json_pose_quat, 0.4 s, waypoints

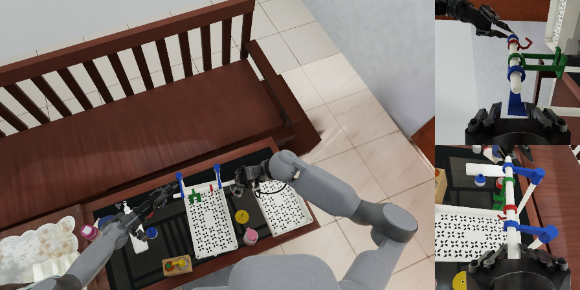R 478 4 278, 10 58 -81, 95 20 25, 15. L 485 220 273, 66 -75 -2, -4 -1 -100, 39. Camera 65 52 1461, 44 -1 -90, -3 -100 -1
{"right": {"position": [0.478, 0.004, 0.278], "rotation": [0.142, -0.572, -0.760, -0.273], "gripper": 0.015}, "left": {"position": [0.485, 0.220, 0.273], "rotation": [0.236, -0.267, 0.662, -0.659], "gripper": 0.039}}

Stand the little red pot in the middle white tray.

{"right": {"position": [0.475, 0.003, 0.275], "rotation": [0.141, -0.572, -0.760, -0.273], "gripper": 0.000}, "left": {"position": [0.462, 0.242, 0.271], "rotation": [0.233, -0.268, 0.664, -0.658]}}
